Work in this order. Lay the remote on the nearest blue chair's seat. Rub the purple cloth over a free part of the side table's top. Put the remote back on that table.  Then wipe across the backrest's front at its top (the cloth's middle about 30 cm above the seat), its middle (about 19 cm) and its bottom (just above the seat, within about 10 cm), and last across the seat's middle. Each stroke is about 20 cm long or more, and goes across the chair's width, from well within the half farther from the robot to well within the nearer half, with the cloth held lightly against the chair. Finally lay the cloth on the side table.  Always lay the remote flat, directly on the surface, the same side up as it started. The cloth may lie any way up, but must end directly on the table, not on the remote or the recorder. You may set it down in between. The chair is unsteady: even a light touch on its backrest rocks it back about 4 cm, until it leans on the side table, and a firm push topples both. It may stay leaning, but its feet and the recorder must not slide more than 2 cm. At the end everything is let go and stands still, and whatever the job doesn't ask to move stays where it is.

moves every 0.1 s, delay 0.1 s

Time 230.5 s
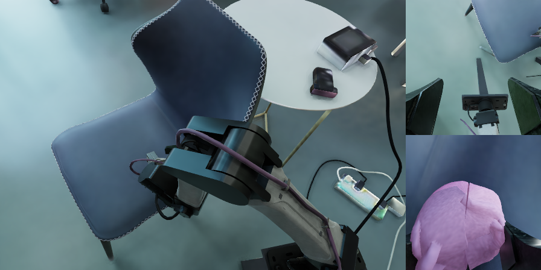C561 R507662329516534593489407536063 L402567291491589545598499520087

R448490500495499518500
R451491503494500522500
R457495507493502526500
R458498510492503528500
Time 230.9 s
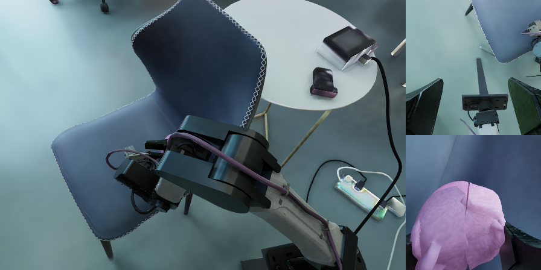C561 R491661330508540591507408540063 L402567291491589545598499520087

R457499514491503532500
R457500516490503534500
R459501519489504535500
R458501520489504535500
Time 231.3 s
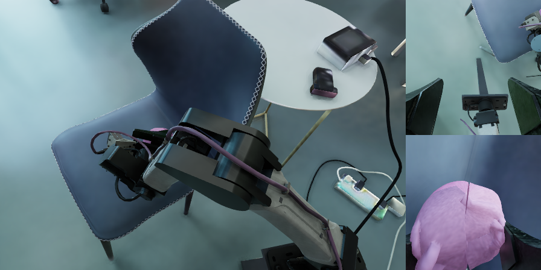C561 R478662334496548588535419546063 L402567291491589545598499520087

R456500520489503536500
R456501519489502536500
R457502519488501535500
R456502520488501536500
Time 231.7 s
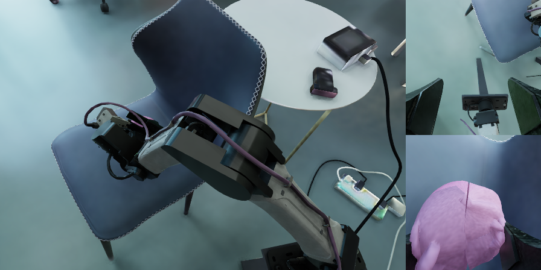C561 R465660341482553583562440551063 L402567291491589545598499520087

R454499521488501537500
R453496522488500537500
R454492521489499536500
R455489520490498535500
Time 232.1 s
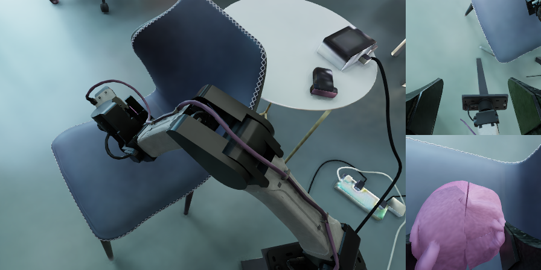C561 R454659348468554578578468554063 L402567291491589545598499520087

R461490516492498530500
R465491513493498527500
R469492511495497523500
R471493511496497521500
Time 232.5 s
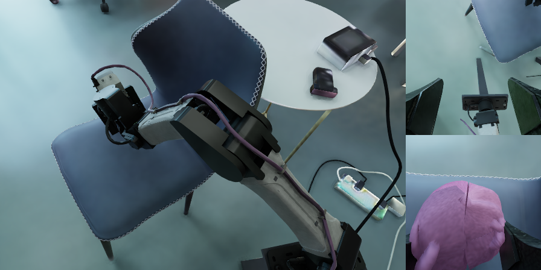C561 R446658352457552574583491555063 L402567291491589545598499520087

R472494513497497520500
R473496514497497519500
R475504513498497516500
R477511511499498514500
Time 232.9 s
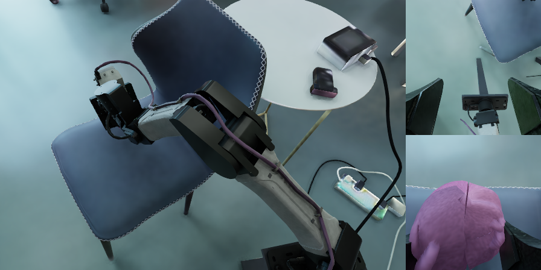C561 R441659356450549571583504556063 L402567291491589545598499520087

R482517505500498511500
R487519499500498509500
R495512491501498508500
R499503485502498508500
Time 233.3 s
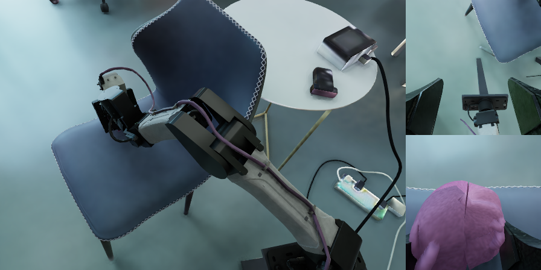C561 R440668356449550570583507555063 L402567291491589545598499520087

R506501475503498508500
R510498469503498508500
R509488461504498507500
R512491452503498505500
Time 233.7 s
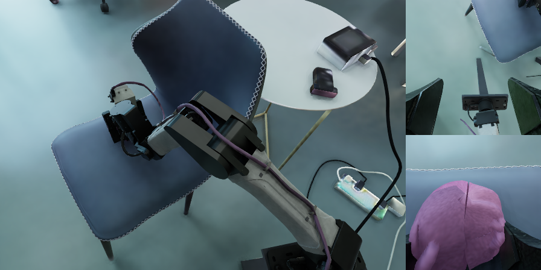C561 R446672349447548570583509556063 L402567291491589545598499520087

R514494446503498503500
R516496444502498503500
R518498444502499502500
R520499444
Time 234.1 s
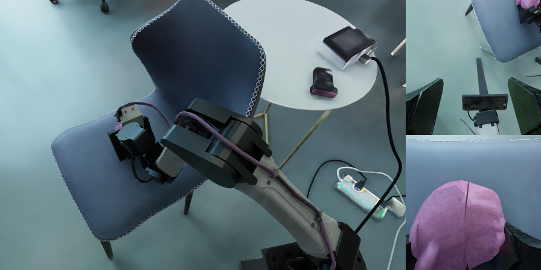C561 R453672333446545571582508557063 L402567291491589545598499520087

R522501445501500500500
R524501445
R526501447
R528501448500500500500
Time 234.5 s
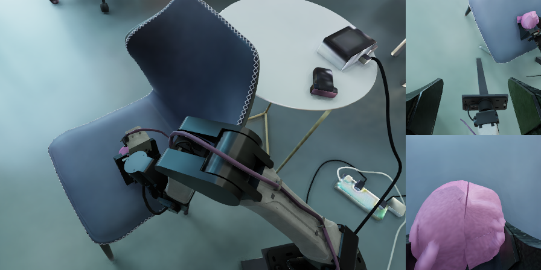C561 R460673315445545571581507558063 L402567291491589545598499520087

R529500452
R529499456
R523498465501502501500
R518497474
